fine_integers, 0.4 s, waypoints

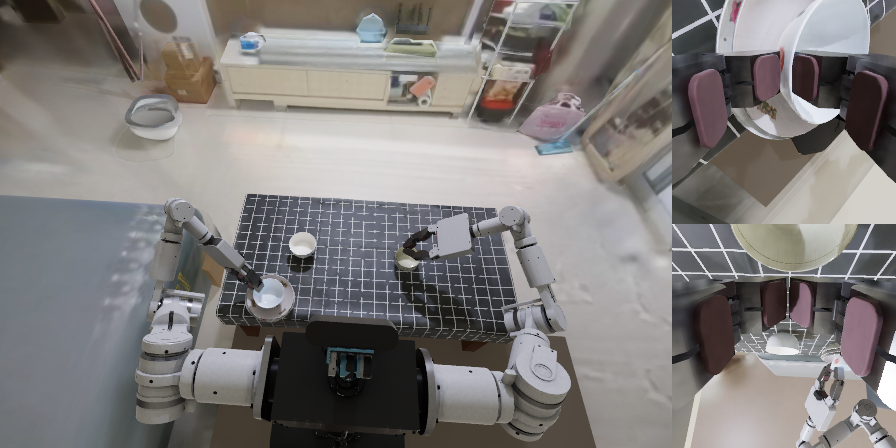R 585 -232 111, 4 74 -67, -100 5 -1, 15. L 387 345 80, -28 -54 -79, -37 -70 61, 17. Camera -118 22 1388, 53 3 -84, 7 -100 1
58547,-23180,11147,-16831,17546,7377,1493,38678,34513,7959,24244,-5937,-1924,1684

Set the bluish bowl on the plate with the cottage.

58347,-22982,10982,-16882,17523,7415,1481,38685,34511,8157,24257,-5930,-1910,2566
